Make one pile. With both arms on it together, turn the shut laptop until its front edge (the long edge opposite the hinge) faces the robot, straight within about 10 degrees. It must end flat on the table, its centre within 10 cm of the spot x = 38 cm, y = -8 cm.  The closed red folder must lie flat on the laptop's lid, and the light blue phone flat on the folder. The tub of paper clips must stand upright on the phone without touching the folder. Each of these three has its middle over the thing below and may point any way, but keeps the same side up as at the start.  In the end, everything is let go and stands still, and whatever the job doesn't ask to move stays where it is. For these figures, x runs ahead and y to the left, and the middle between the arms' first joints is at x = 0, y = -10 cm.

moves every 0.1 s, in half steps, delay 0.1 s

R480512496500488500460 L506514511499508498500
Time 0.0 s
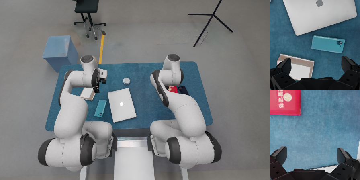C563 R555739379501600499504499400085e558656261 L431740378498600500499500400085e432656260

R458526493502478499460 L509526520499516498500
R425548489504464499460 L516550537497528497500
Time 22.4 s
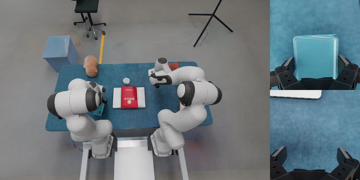C563 R550788414499600500495500600085e578655324 L423804372500600500598500481071e431649309

L502486499
L500496500
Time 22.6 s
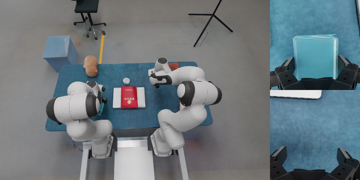C563 R550788414499600500495500600085e578655324 L423801371500600500598500481071e432648304

hold
hold
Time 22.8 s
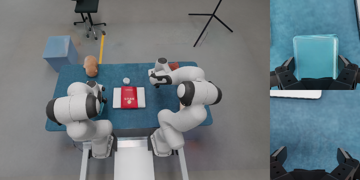C563 R550788414499600500495500600085e578655324 L423800371500600500598500481071e432648303

hold
L524498509
L549496520
L590492538
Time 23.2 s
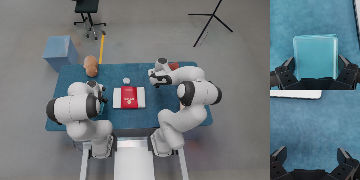C563 R550788414499600500495500600085e578655324 L425800372500600500598500480071e433648303

L610490546
L620490551
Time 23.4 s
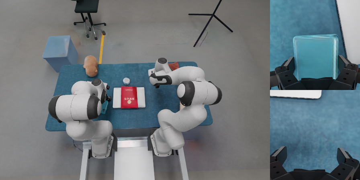C563 R550788414499600500495500600085e578655324 L435799376500600500598500480071e434648305

L617490550
L616494550
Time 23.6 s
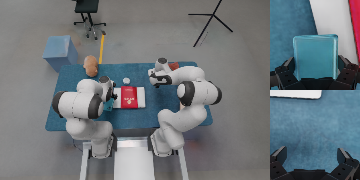C563 R550788414499600500495500600085e578655324 L448798381500600500598500480071e436649308

L617498550
L620502551
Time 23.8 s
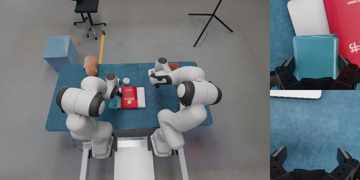C563 R550788414499600500495500600085e578655324 L460797386500600500598500480071e438650313

L618502552
L604506548
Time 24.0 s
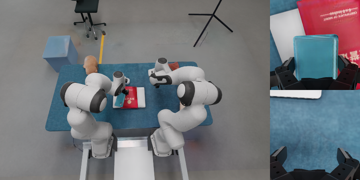C563 R550788414499600500495500600085e578655324 L473798391500600500598500480071e440652319

L589512540
L550532524
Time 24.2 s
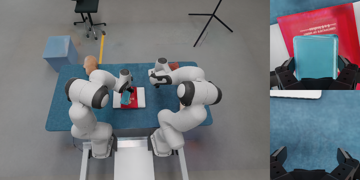C563 R550788414499600500495500600085e578655324 L484798396500600500598500480071e442654326

L519548513
L497542505
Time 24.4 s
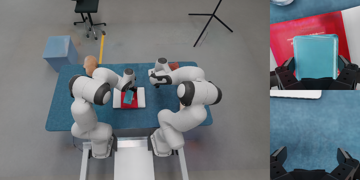C563 R550788414499600500495500600085e578655324 L489800398500600499598500480071e443656330

L499526504
L503504503
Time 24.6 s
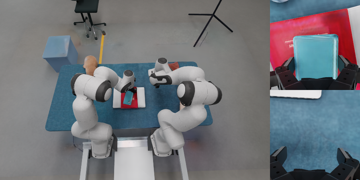C563 R550788414499600500495500600085e578655324 L488806398500600499598500481071e444659335

hold
L500500500502500499514
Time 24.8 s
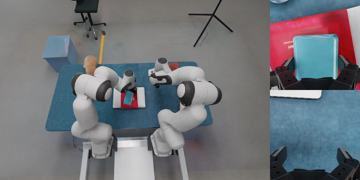C563 R550788414499600500495500600085e578655324 L489807398500600499598500481071e444659335

L498502501502500499514
L500502500500500500514
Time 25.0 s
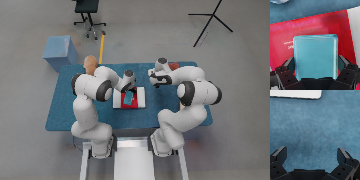C563 R550788414499600500495500600085e578655324 L488807398500600500598500481071e444659335

L500500500500500500508
hold
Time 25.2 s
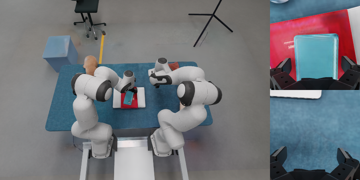C563 R550788414499600500495500600085e578655324 L488807398500600500598500481085e444659335

hold
hold
